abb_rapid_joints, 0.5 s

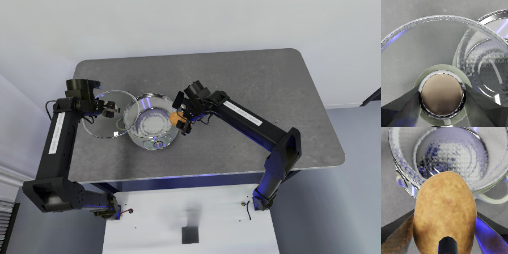R joints 40 97 88 -48 -14 -24, 308 5 197, 21 53 -82, 92 -39 -2, 58. L joints 5 81 80 -53 9 15, 368 297 230, 55 -13 -83, -24 -97 -1, 44. Camera -125 -25 929, 48 -1 -88, -6 -100 -2
T_ROB_R: MoveAbsJ [40.2,97.4,88.0,-48.1,-14.5,-23.6], vmax, fine, tool0;
T_ROB_R: g_MoveTo 57.8;
T_ROB_L: MoveAbsJ [5.3,81.1,79.6,-53.2,9.4,14.8], vmax, fine, tool0;
T_ROB_L: g_MoveTo 43.6;

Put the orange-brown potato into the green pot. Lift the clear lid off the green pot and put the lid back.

T_ROB_R: MoveAbsJ [45.6,109.9,103.2,-47.0,-6.2,-11.8], vmax, fine, tool0;
T_ROB_R: g_MoveTo 17.7;
T_ROB_L: MoveAbsJ [10.6,81.2,80.0,-54.9,12.5,18.6], vmax, fine, tool0;
T_ROB_L: g_MoveTo 0.0;
